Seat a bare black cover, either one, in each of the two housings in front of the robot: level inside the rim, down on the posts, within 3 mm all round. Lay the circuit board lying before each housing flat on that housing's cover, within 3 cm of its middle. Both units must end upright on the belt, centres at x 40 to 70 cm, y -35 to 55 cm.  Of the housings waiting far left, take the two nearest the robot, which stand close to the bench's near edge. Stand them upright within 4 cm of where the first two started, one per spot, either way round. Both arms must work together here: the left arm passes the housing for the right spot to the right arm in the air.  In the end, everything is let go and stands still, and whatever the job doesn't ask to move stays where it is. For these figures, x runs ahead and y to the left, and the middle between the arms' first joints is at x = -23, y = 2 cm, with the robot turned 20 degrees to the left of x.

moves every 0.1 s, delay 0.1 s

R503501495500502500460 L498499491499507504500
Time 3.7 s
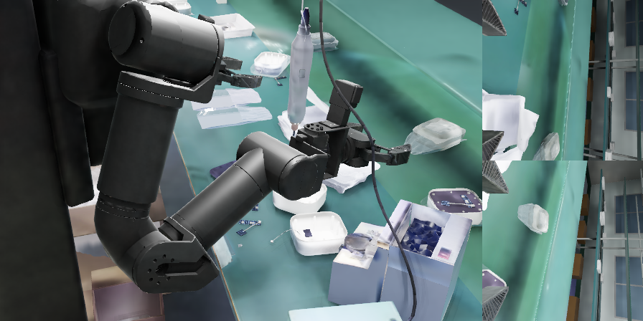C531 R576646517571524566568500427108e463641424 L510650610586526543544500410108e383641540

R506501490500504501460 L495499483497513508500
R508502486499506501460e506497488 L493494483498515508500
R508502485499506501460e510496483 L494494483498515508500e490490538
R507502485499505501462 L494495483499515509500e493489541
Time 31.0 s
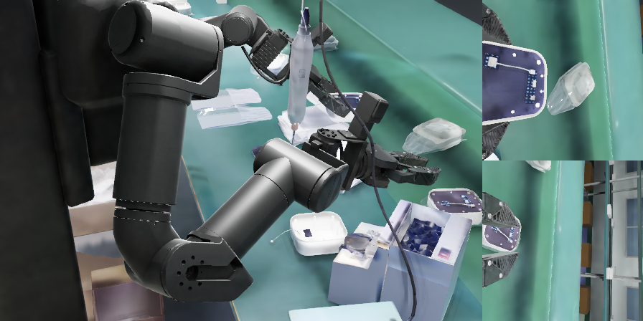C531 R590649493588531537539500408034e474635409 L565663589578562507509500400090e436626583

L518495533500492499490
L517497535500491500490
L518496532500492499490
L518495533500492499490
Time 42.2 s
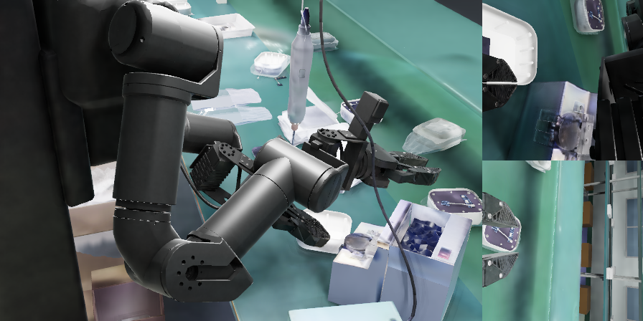C531 R590649493588531537539500408034e474635409 L539678477583553482478502402004e433641553

L467485505
L467485505
L473484513499499500497
L479484522499496500497
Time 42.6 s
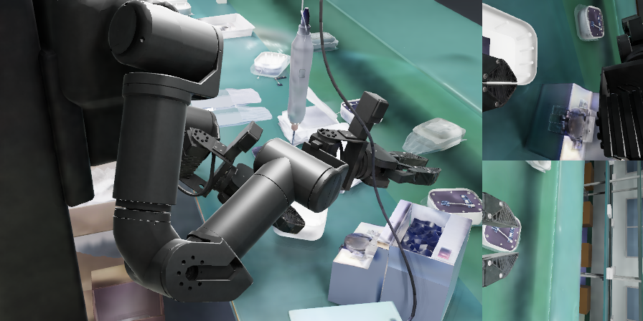C531 R590649493588531537539500408034e474635409 L527672480583553483479501402004e426642559

L486487522499496500497
L498491524499495499497
L508494530499493499497
L512494534499492499497
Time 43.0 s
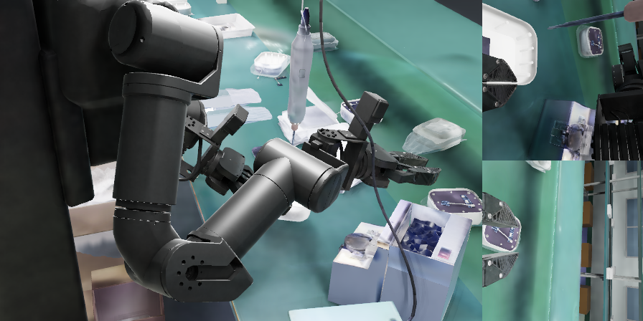C531 R590649493588531537539500408034e474635409 L523668490584552488485501401004e420641564

L512494534499492499497
L513494535500491499497
L513494534500491499497
L514494533499492499497
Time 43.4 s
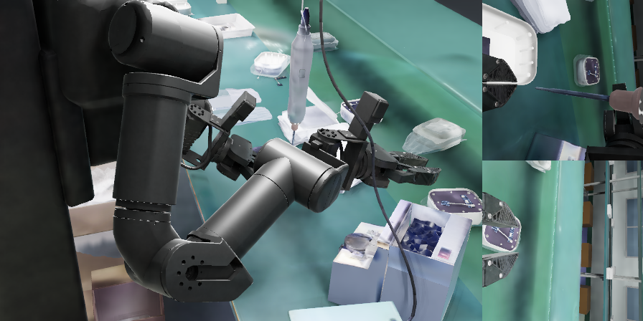C531 R590649493588531537539500408034e474635409 L527666504586551498497501400004e418640568

L514495534499493499497
L515495535500493499497
L517494534500494500497e501498503
L519494533500494500497e502498503
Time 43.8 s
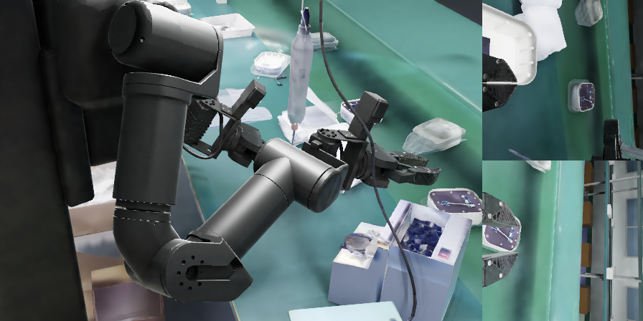C531 R590649493588531537539500408034e474635409 L532665517586550506506501400004e417639570

L519495532499494499497
L521496529499496499497
L523495531500497499497
L523495531500497500497
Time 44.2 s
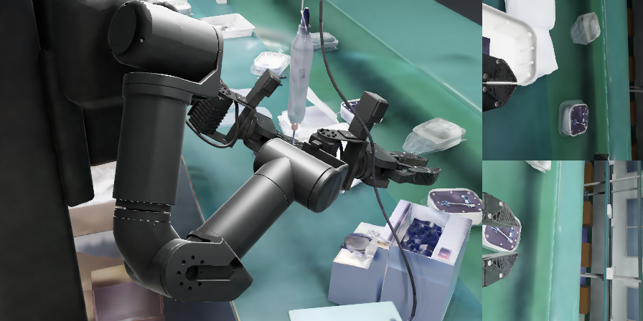C531 R590649493588531537539500408034e474635409 L540664530586550511513501401004e419638572

L524495530
L526495529
L527495528
L528495527e515494503
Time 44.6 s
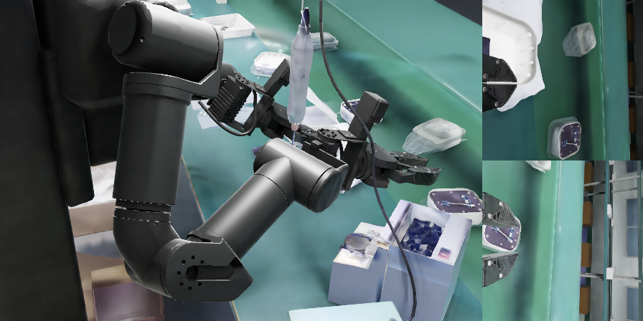C531 R590649493588531537539500408034e474635409 L549663542585551513515501401004e423635576

L529495525e517494503
L528495525
L529495526500501500497
L530494525
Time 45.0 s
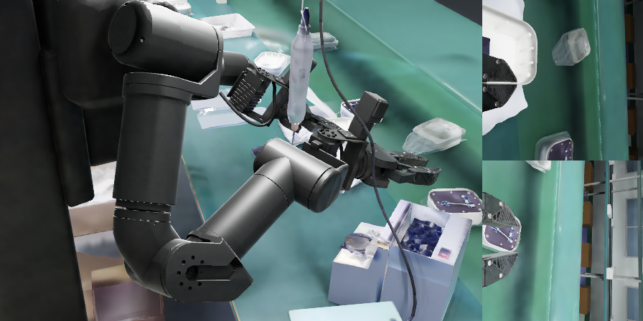C531 R590649493588531537539500408034e474635409 L559664552585551512514501401004e429632578

L530494526
L529495524500501500497
L530494526
L530492527500501499497
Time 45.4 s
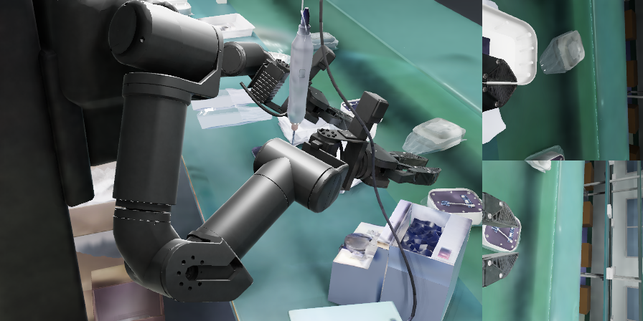C531 R590649493588531537539500408034e474635409 L569664562585552510512500401004e437627580

L530493525
L530493526501501500497
L530493524
L529498525500501500497
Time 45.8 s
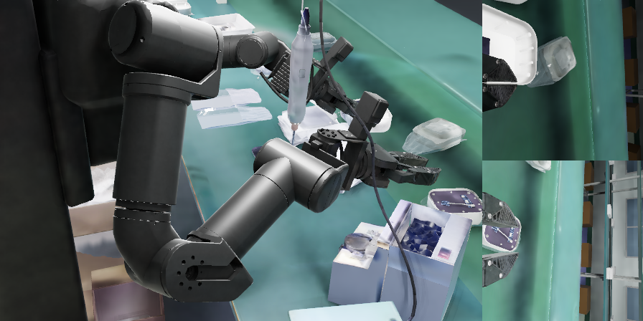C531 R590649493588531537539500408034e474635409 L580663572584553509510500401004e445622581

L529504523
L526506523
L516512512
L507517504
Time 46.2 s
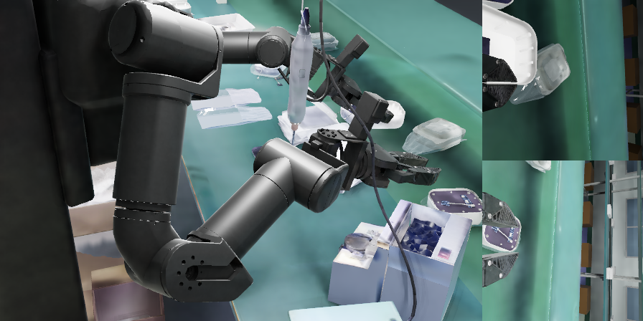C531 R590649493588531537539500408034e474635409 L590666581584553508509500400004e453617579

L502519498
L502516498
L502512498
L502509498e504496500
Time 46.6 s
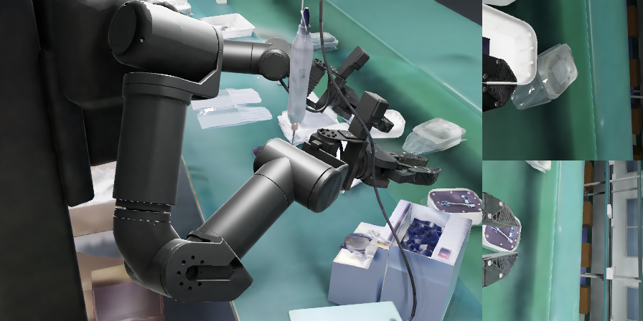C531 R590649493588531537539500408034e474635409 L590674582584553508509500400004e455617577

L502507498e504495501
L503504502
L503503502
L503502498
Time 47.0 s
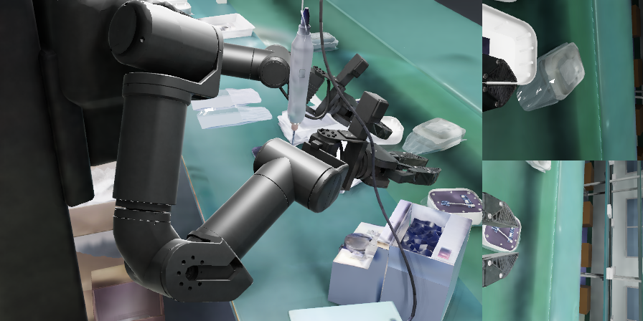C531 R590649493588531537539500408034e474635409 L590678582584553508509500400004e456617576

L503502499
L502501499
L502499498
L501499499
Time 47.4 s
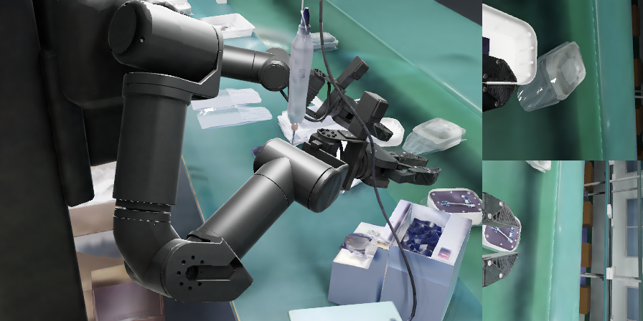C531 R590649493588531537539500408034e474635409 L591679582584553508509500400004e457617575

L501499499
L501499499
L501499499
L501499499
L501499499
L501499499
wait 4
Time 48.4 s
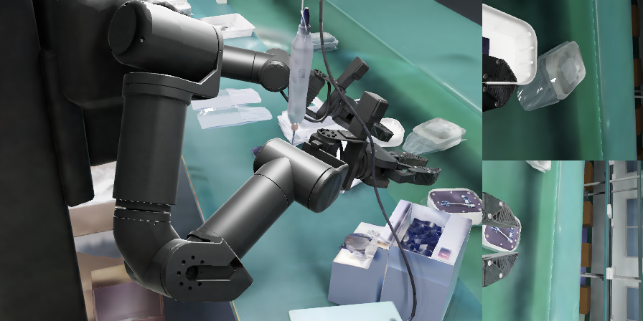C531 R590649493588531537539500408034e474635409 L591679581584553508509500400004e457617575

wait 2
L501499500500501500516
L501499501500501500516
L500499501501500500514
L500500500501500500506
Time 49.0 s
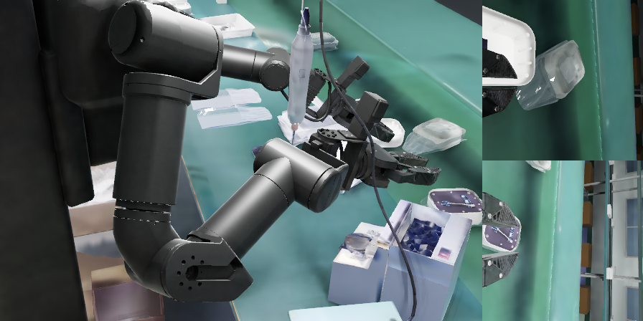C531 R590649493588531537539500408034e474635409 L591679581585553507509500400016e457617575

L499493500
L499486501
L491478500
L483475499500499500500
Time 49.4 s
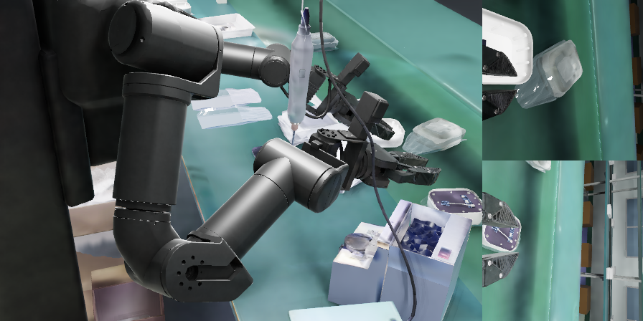C531 R590649493588531537539500408034e474635409 L590675581584553508508501400019e455617577

L472485497499498500540
L467494495499498500540e469507521
L463502495500498501540e468508518
L464502494501498501540
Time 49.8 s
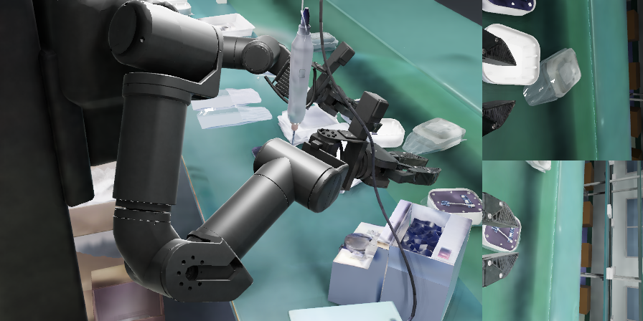C531 R590649493588531537539500408034e474635409 L580670580584553510512501401052e444619585

L464503492499498501540
L464502494499498500530
L464501495500498500516
L464501494500498501505
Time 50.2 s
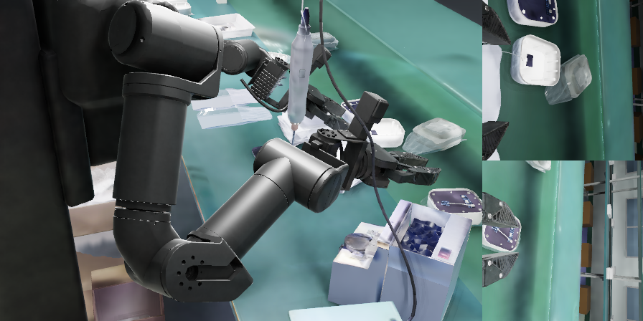C531 R590649493588531537539500408034e474635409 L566670578583554513515501401096e432622589

L465501494499498501500
L464502495
L464501495500498500500
L464501496500497501500e469506500
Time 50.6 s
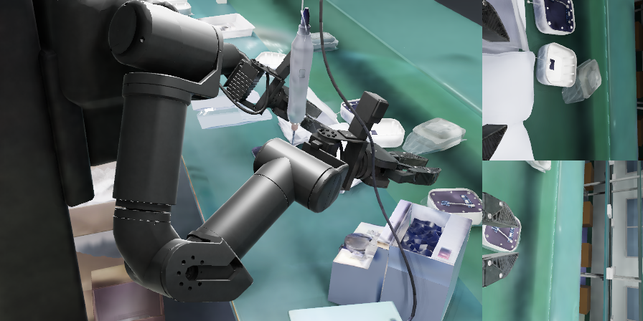C531 R590649493588531537539500408034e474635409 L552670575583554515518501402099e420623592

L464501493499498501500e469506498
L464501495499497501500
L464502496
L465502495500498500500
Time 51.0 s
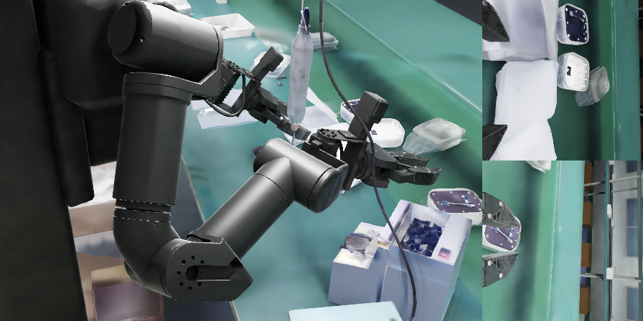C531 R590649493588531537539500408034e474635409 L538670573582555518521501402099e409624592

L478502498
L481504496500499501500
L480505497
L478507497500499500500
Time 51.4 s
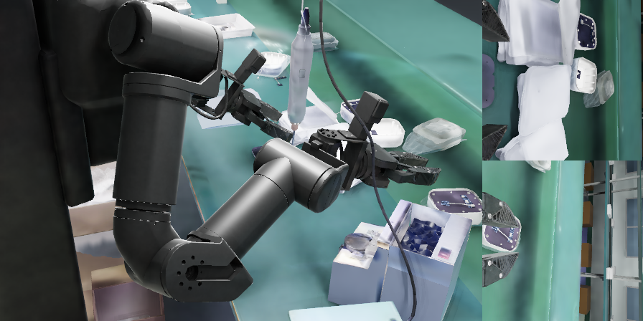C531 R590649493588531537539500408034e474635409 L528671571581555520523501403099e401623592

L486505498
L493509499
L497510500
L497512500
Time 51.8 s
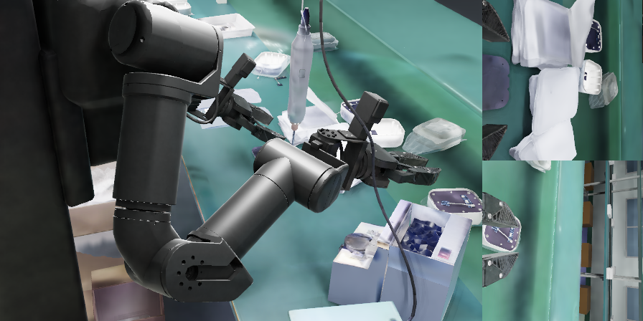C531 R590649493588531537539500408034e474635409 L524673571581555521524501403099e396623592

L498510499
L498509499
L498509499
L498509499499499501500
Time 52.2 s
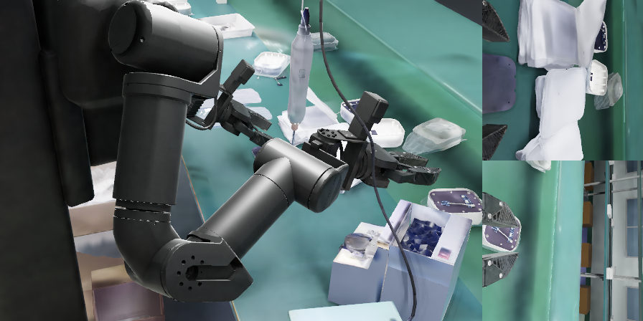C531 R590649493588531537539500408034e474635409 L523677571581555521524501403099e396623591

L498507499
L499504499
L499502500
hold
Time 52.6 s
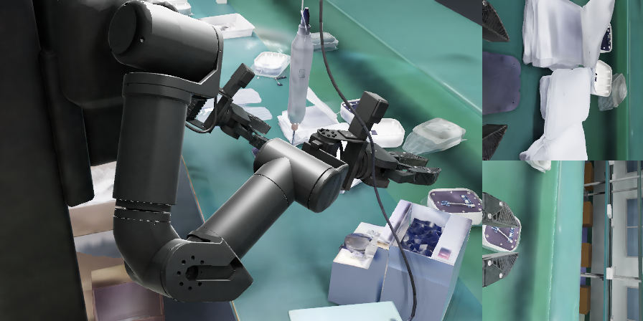C531 R590649493588531537539500408034e474635409 L523679571580556521525500403099e396624590

hold
L499510499
L499518499
L498520498
L499515499
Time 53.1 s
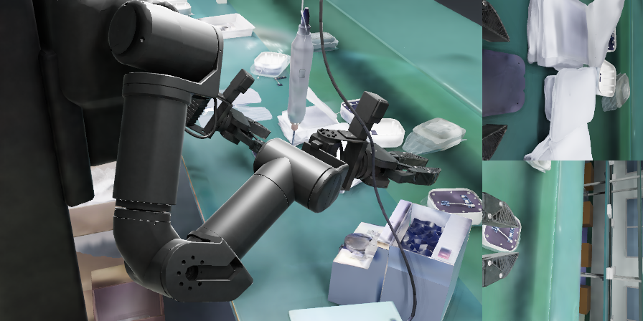C531 R590649493588531537539500408034e474635409 L523683571580556521525500403099e396625589

L499509500
L499507500
L500503500500500500471
L500502499500500500471
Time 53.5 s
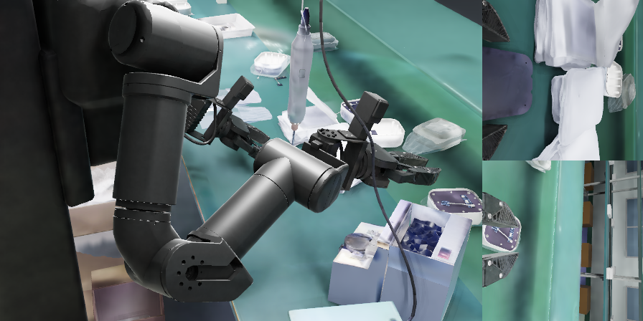C531 R590649493588531537539500408034e474635409 L522687571580556521525500403097e396626588

L500500499500500500476
L499502500501500500489
L499502500501500500489
L499502500500500501489
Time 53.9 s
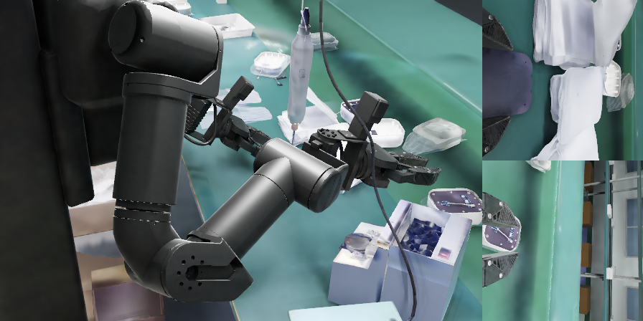C531 R590649493588531537539500408034e474635409 L523686570581555521525500403082e396626588

L499502500
L499502500
L499492500
L499482500
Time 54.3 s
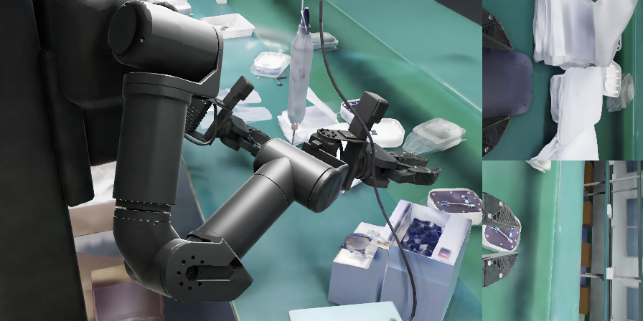C531 R590649493588531537539500408034e474635409 L522686570580556521525500403082e396626588

L501469501
L504460503
L510460504
L515462505500501498490
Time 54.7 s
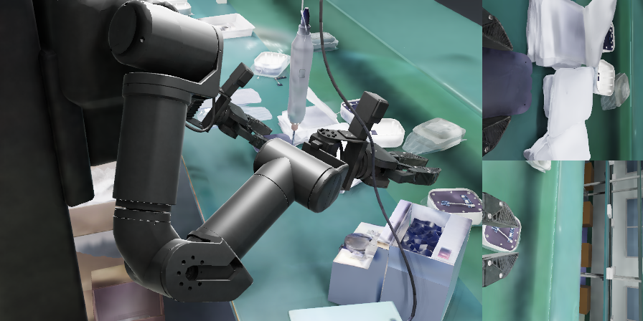C531 R590649493588531537539500408034e474635409 L521677570579557521525501403082e396623591

L525472508500502497490
L533481511501502497490e521505499
L536490512500502498490e525507496
L537491512500502498490
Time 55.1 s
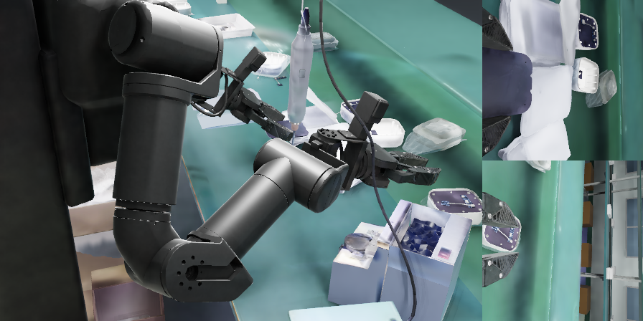C531 R590649493588531537539500408034e474635409 L530670572580557518522501402082e402623592

L537492514501502498490
L537491513501503498490
L536493512
L536493512500502499490
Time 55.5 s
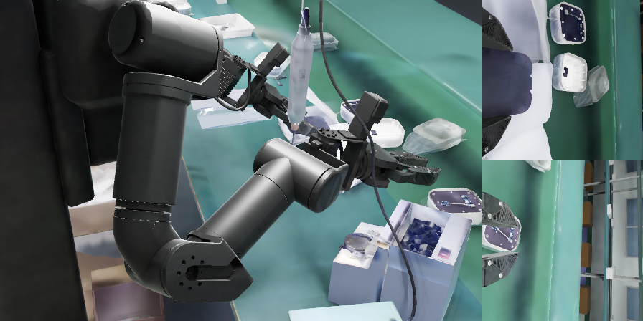C531 R590649493588531537539500408034e474635409 L544670577581556515518501402082e413624592

L536493510500503499490
L536492513501503498490
L536493511500503498490
L535494512500502499490e529497493
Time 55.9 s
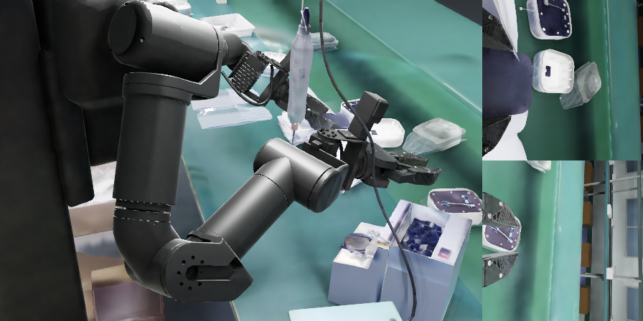C531 R590649493588531537539500408034e474635409 L557669581582556511514500401082e424623591

L523493508e518499494
L521492506500501498490
L522494507
L523493507500501499490
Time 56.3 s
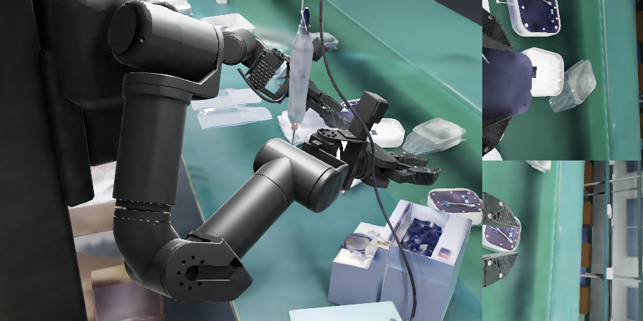C531 R590649493588531537539500408034e474635409 L566670584582557510511500401082e432622590

L515494505
L512496504501501498490
L511500503
L511500502
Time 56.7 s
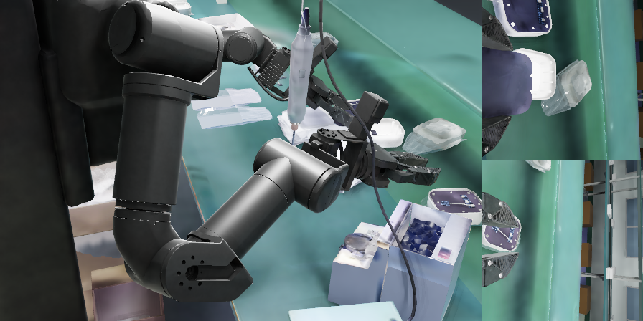C531 R590649493588531537539500408034e474635409 L571670586582556509510501401082e437620589

L510498502
L510497502500501499490
L510497502
L510497503
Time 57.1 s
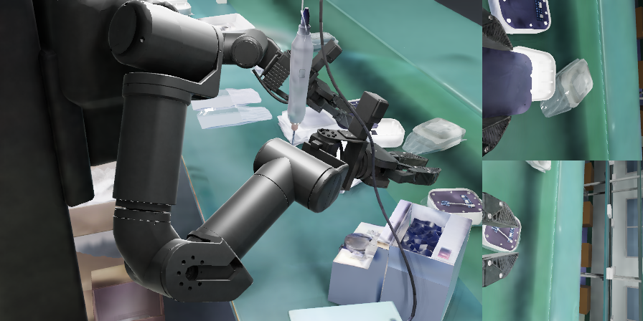C531 R590649493588531537539500408034e474635409 L574672587582557508509501400082e439620587

L508497501
L505495500
L504493500
L504493500
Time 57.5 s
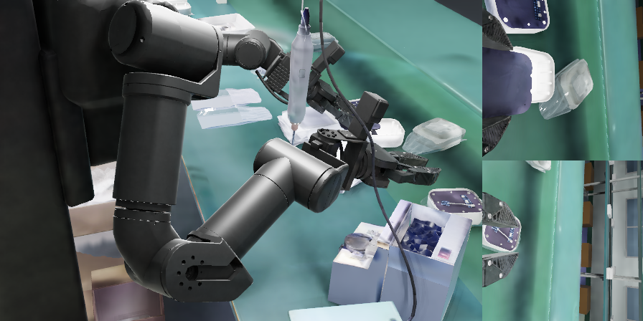C531 R590649493588531537539500408034e474635409 L575673587582557508509501400082e441620587

L504493500
L503494500
L502495500
L502497500
L501498501
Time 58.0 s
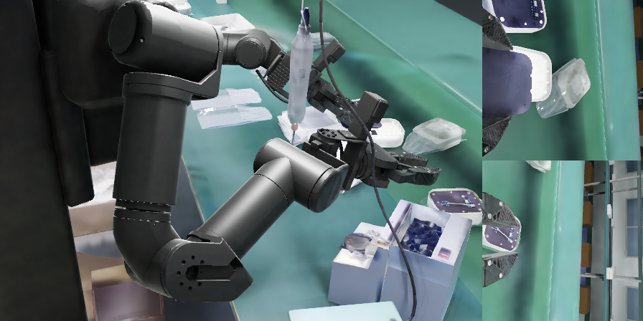C531 R590649493588531537539500408034e474635409 L576672587582556508509501400082e441619587

hold
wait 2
L512501503
L524502506
L518501504
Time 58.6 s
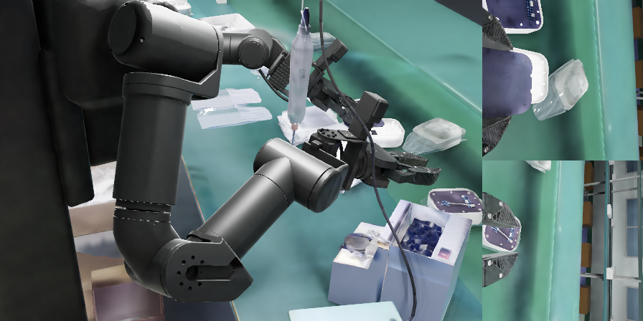C531 R590649493588531537539500408034e474635409 L579672588583556508509501400082e443619586

L515502504
L516504505
L517502503
L511502504
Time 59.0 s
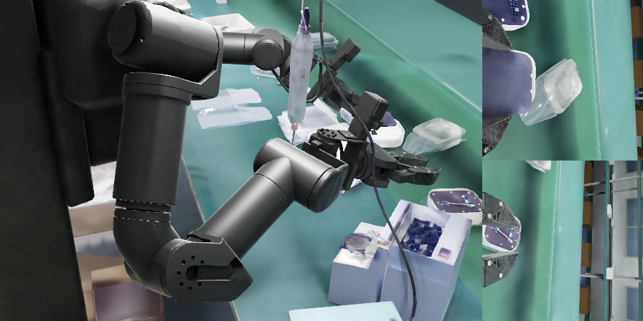C531 R590649493588531537539500408034e474635409 L586672590583555508509500400082e451616582

L507505503
L506507502
L505508501
L505507501
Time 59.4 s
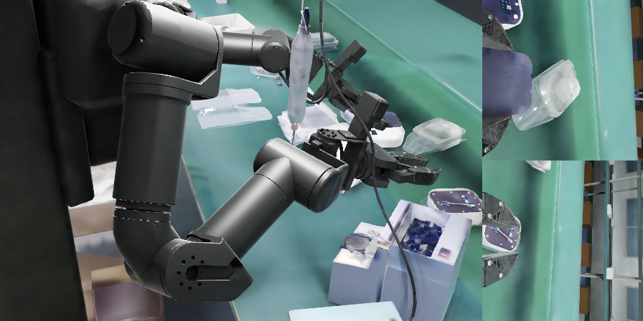C531 R590649493588531537539500408034e474635409 L589674591583555508509501400082e455614580

L505507501
L505506501
L504506501e508493498
L502503500e504494500
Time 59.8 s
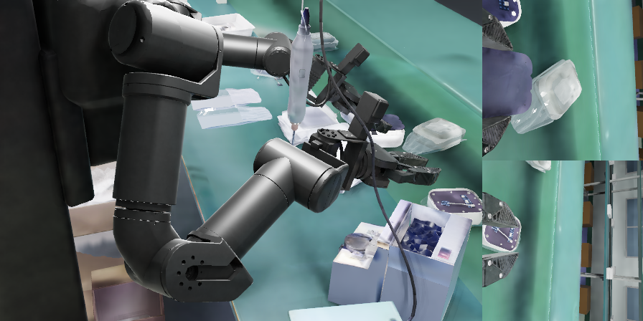C531 R590649493588531537539500408034e474635409 L591676592583555508509500400082e458613577

hold
hold
hold
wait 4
L500500500500500500517
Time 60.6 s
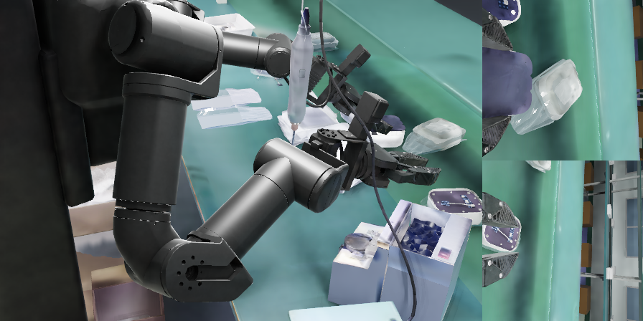C531 R590649493588531537539500408034e474635409 L592676592583556508509501400082e459612578

L500500500500500500517
L500500500500500500514
L500500500500500500506
L500492500
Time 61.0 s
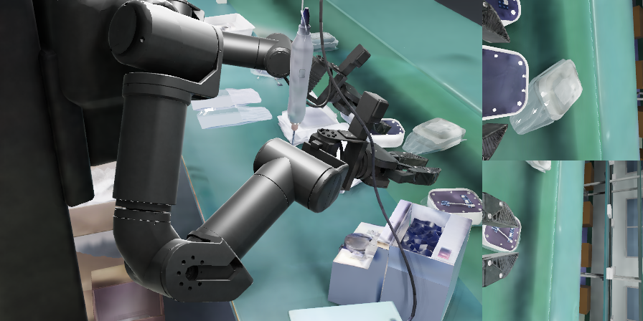C531 R590649493588531537539500408034e474635409 L592676592583556508509501400098e459612578

L500484500
L493479493499504500500
L486479486499509500500
L479487480500512501460
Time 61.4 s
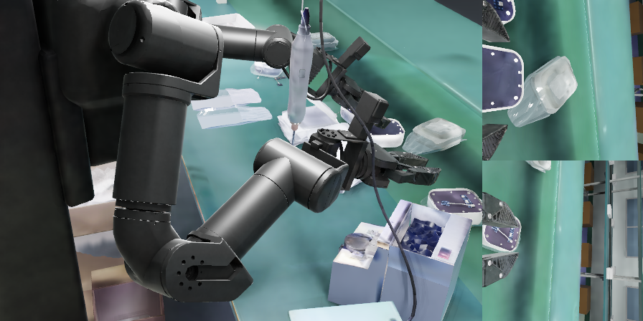C531 R590649493588531537539500408034e474635409 L590670590583556504505501400098e456611582

L476497475500514502460
L474502472500515502466
L473503474500514502483
L474503474500514502500
